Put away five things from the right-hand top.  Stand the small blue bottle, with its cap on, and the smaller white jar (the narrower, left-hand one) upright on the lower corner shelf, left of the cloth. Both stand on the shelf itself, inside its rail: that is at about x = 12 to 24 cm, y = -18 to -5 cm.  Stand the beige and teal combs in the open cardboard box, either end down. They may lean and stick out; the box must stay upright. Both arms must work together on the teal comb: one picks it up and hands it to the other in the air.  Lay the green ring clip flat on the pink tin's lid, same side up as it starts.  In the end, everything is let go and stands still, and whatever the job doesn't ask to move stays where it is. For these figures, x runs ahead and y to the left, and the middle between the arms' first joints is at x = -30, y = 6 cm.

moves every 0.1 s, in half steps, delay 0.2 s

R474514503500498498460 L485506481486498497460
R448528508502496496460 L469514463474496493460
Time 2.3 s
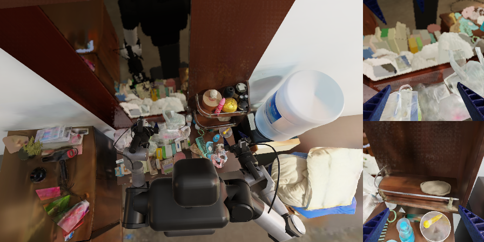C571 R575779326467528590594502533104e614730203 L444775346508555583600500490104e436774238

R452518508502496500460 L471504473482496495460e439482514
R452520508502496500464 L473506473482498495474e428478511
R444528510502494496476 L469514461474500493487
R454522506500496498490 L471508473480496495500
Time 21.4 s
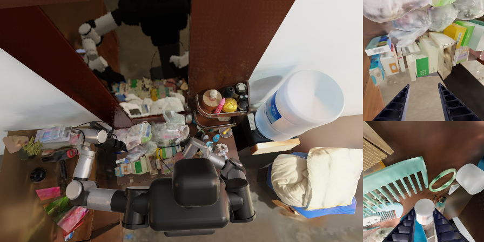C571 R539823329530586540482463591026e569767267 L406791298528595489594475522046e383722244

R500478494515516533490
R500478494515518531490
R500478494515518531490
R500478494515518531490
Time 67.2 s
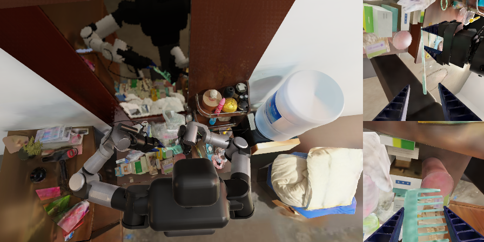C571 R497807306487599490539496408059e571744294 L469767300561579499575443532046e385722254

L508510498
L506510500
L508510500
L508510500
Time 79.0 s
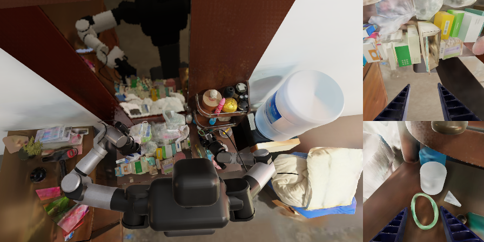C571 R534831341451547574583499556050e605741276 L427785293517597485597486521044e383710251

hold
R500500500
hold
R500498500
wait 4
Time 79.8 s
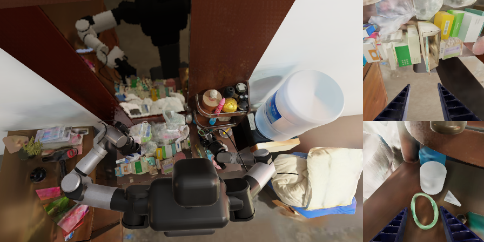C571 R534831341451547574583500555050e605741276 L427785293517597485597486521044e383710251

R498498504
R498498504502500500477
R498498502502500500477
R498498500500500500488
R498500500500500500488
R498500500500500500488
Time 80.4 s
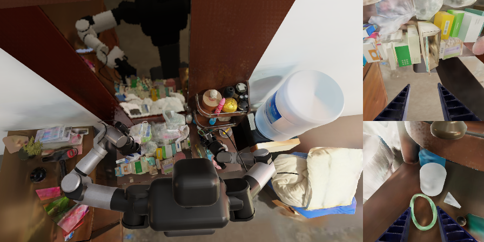C571 R533831341451547574583499556039e605741276 L427785293517597485597486521044e383710251

R500500500
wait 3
R498478494
R498458488
R495434476
R491422466
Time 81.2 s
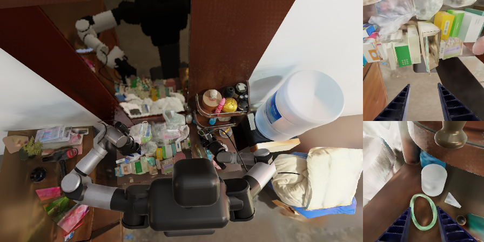C571 R533828340451547574583499555039e606739276 L427785293517597485597486521044e383710251

R491450476
R494484492e508496490
Re504504492
hold
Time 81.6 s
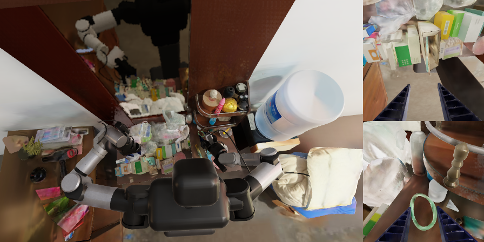C571 R532817336451547574583499556039e611732276 L427785293517597485597486521044e383710251

hold
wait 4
R483498475500488500490
R464494451500478500490
R462496445498478500490
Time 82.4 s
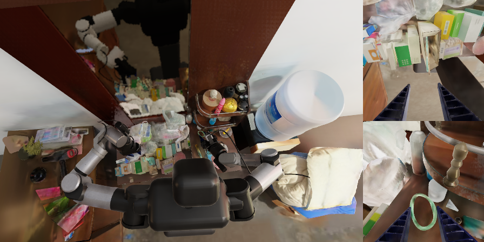C571 R532817335450547573582499557039e611732275 L427785293517597485597486521044e383710251

R460498447500476500490
R458498444500476500490
R458500444500478500490
R452502446500478500490e498516490
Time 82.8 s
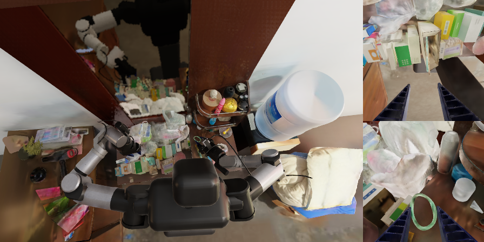C571 R523816324438547564572499570039e612732274 L427785293517597485597486521044e383710251

R448506448500480500490e492524492
R446506450500484502490
R446508450500484500490
R444510448500484500490
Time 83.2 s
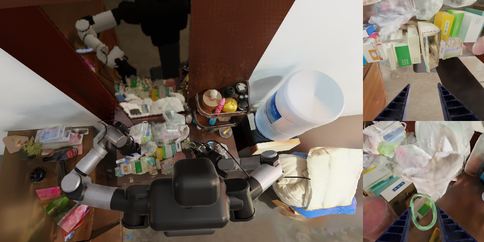C571 R514816314430547554561499580039e611735273 L427785293517597485597486521044e383710251

R444508454500484500490
R446508454500484500490e480530497
R446508456500484500490e480532493
R451510458500488502490
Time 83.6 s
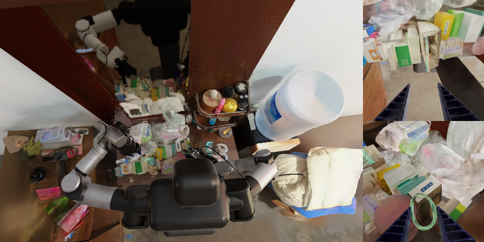C571 R503818303424547545551499586039e607740275 L427785293517597485597486521044e383710251

R469506475500492502490
R485520485500494500490
R488532492
R490532492
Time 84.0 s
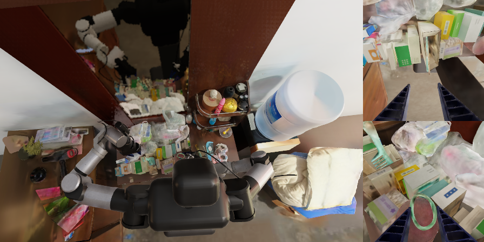C571 R494820296420546539544500590039e603745274 L427785293517597485597486521044e383710251

R492526492500498498490
R494520496
R496516498e499516484
R498514498e501514480
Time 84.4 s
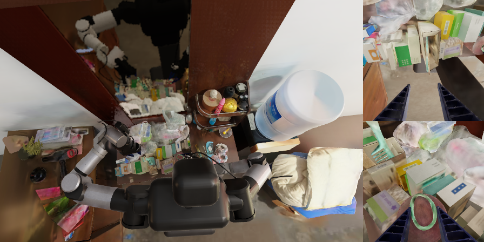C571 R493826295420547538543500591039e601749273 L427785293517597485597486521044e383710251

R498514500
R498514500
R500514500
R500510500
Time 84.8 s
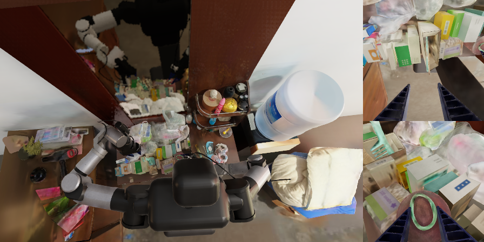C571 R492828294420547537542499591039e600751270 L427785293517597485597486521044e383710251

R498506502
hold
hold
hold
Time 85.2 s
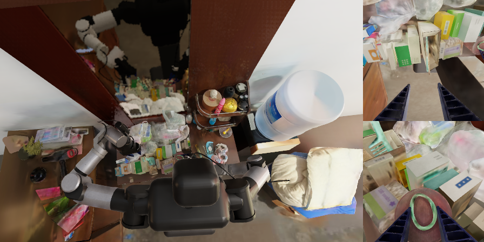C571 R492830295420547538542499591039e600752269 L427785293517597485597486521044e383710251

R498500500500498502518
R500500500500498502518
R502500500500500500513
hold
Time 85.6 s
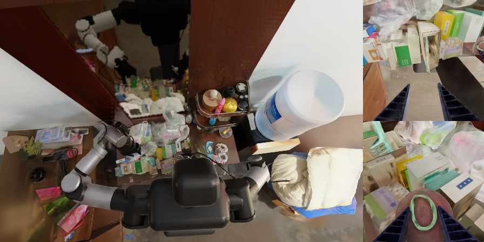C571 R492830294419546537542500591049e600752269 L427785293517597485597486521044e383710251

hold
hold
hold
R504478502
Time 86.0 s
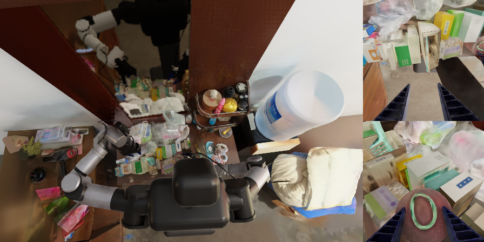C571 R492830294420547537542500591056e600752269 L427785293517597485597486521044e383710251

R508458502
R510438506
R514428508
R518420513
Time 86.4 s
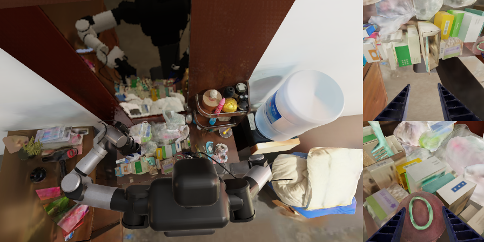C571 R494825295420547537542500591056e603748271 L427785293517597485597486521044e383710251

R520418513
R510450508
R500482500e508496494
R498500496e502506490
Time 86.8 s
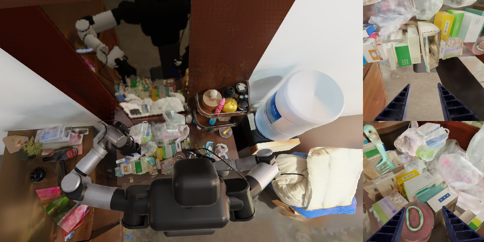C571 R498810298420547537542500591056e608737275 L427785293517597485597486521044e383710251

hold
hold
hold
hold
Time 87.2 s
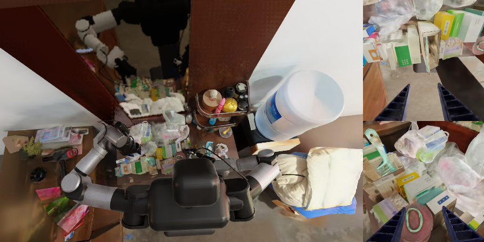C571 R497809298420546537542500591056e609736275 L427785293517597485597486521044e383710251

hold
hold
hold
hold
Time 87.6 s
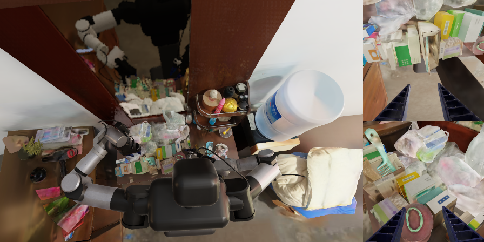C571 R498809298420546537542500591056e609736275 L427785293517597485597486521044e383710251

hold
hold
hold
hold
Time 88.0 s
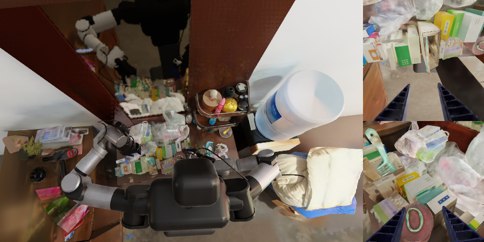C571 R497809298420546537542500591056e609736275 L427785293517597485597486521044e383710251

hold
hold
hold
hold
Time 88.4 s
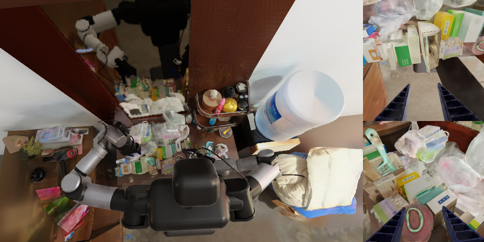C571 R497809298420546537542500591056e609737275 L427785293517597485597486521044e383710251

done
